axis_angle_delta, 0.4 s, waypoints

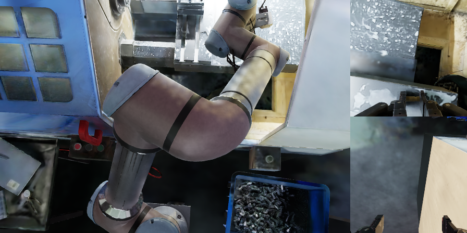R 376 -438 735, 48 0 -88, -2 100 -1, 87. L 653 148 335, 2 -16 -99, -99 -15 0, 23. Camera 146 307 1351, 22 6 -97, 7 -100 -5

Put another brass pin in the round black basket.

right gripper: 8.7
left position: -0.2 0.4 2.2; rotation: -1.00 0.02 0.00 4.8; gripper: 0.0
